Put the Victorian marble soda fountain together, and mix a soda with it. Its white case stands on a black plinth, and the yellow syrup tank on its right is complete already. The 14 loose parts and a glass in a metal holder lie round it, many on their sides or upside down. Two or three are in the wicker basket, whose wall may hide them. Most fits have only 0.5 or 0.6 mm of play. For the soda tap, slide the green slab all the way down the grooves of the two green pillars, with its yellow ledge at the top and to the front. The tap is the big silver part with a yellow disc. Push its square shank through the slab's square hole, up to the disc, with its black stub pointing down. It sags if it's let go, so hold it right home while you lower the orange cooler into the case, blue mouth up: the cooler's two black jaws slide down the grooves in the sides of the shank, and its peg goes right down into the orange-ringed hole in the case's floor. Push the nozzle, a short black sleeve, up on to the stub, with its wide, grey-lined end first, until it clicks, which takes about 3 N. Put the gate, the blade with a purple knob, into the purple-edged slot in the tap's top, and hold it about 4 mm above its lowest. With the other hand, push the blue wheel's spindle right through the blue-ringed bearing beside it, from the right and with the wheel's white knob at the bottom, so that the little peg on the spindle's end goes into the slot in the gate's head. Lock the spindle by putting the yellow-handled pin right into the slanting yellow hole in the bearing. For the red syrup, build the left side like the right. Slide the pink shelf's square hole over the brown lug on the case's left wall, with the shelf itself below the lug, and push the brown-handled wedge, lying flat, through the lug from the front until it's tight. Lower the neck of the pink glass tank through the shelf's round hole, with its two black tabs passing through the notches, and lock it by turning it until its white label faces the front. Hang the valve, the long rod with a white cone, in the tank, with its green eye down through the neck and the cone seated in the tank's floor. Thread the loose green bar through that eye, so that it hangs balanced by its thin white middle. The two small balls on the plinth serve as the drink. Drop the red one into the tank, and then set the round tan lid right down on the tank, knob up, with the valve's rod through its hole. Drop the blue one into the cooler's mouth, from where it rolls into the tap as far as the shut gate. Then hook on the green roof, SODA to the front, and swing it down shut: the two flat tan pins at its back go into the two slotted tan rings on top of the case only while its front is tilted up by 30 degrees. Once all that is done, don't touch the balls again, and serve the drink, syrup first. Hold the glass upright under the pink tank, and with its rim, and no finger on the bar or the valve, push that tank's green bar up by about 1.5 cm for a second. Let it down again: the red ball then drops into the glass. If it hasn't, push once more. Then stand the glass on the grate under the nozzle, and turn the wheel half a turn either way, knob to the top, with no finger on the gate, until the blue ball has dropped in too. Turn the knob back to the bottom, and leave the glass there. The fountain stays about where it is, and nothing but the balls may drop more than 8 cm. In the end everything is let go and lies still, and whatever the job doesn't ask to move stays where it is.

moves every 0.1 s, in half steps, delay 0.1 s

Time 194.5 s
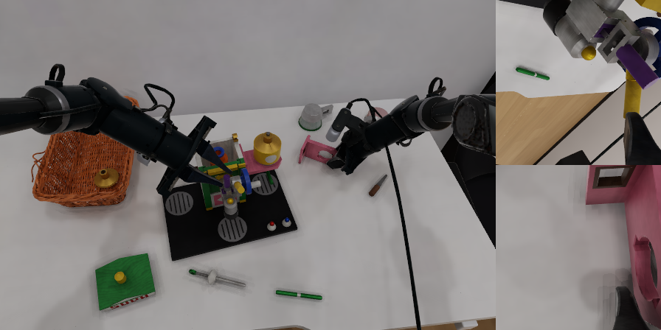C553 R550674384456587523542497591020 L489629339572569493556450566021

R504494500500500500488
R502488500498500500492
R500466498498500500492
R500442498500500500492
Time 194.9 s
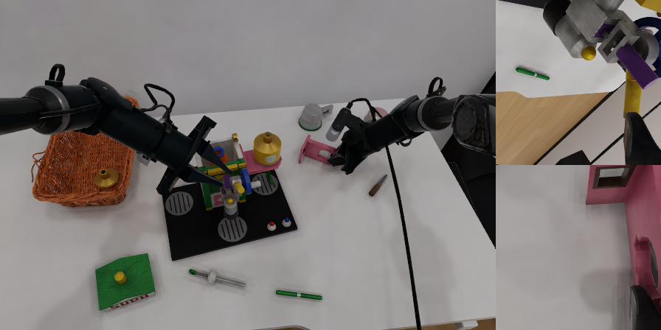C553 R551673385457587523543497590010 L489629339572569493556450566021

R500418496
R499404494
R499422492
R499442490
